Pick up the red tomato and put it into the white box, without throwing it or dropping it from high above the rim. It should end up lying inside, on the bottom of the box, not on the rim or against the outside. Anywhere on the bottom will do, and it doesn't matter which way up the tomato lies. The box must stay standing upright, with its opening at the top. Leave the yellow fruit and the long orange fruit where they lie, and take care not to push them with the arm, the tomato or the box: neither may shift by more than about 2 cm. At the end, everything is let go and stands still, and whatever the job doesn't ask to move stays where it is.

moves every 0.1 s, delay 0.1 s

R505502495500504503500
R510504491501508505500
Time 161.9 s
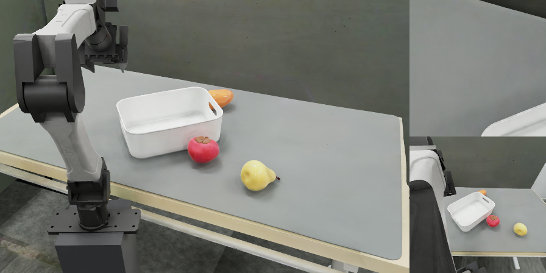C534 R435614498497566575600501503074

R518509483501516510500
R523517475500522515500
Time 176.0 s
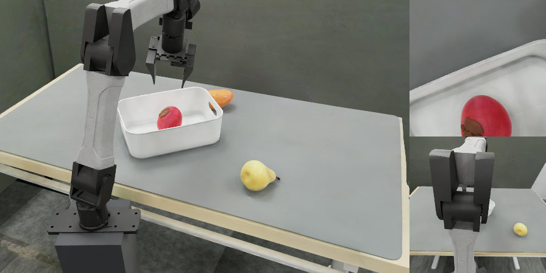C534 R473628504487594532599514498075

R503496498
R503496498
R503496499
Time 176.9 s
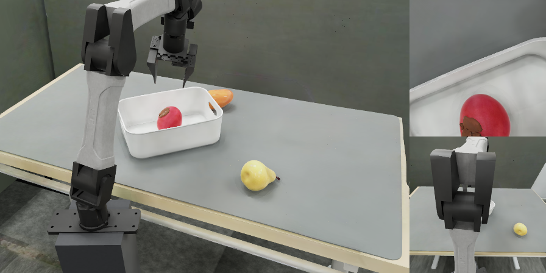C534 R474628503487594533599515497075

hold
hold
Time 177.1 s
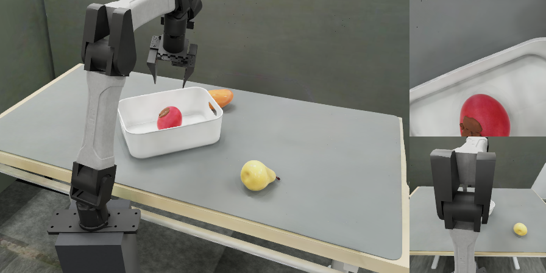C534 R474628503487594533599515497075

hold
hold
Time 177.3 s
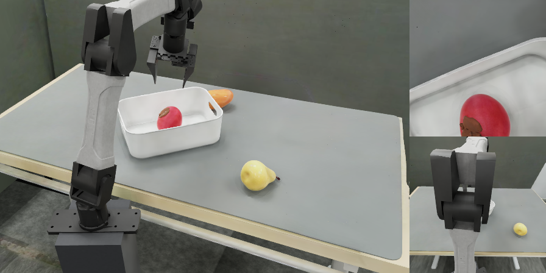C534 R474628503487594533599515497075

hold
hold
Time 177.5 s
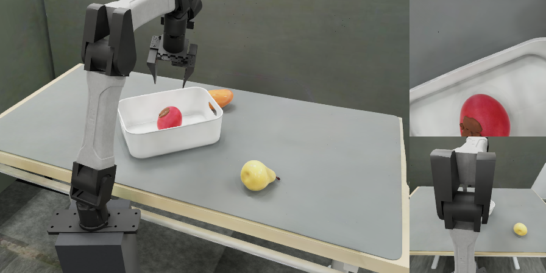C534 R474628503487594533599515497075

hold
hold
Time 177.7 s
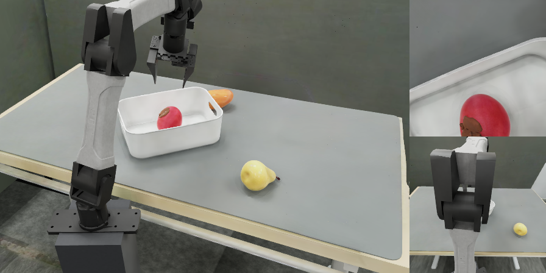C534 R474628503487594533599515497075

hold
hold
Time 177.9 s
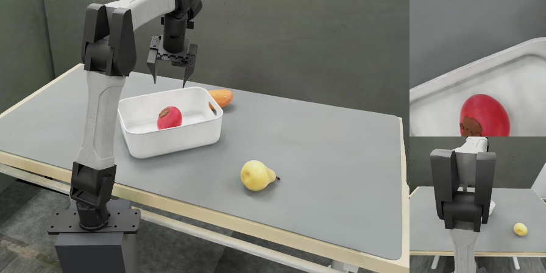C534 R474628503487594533599515497075

done
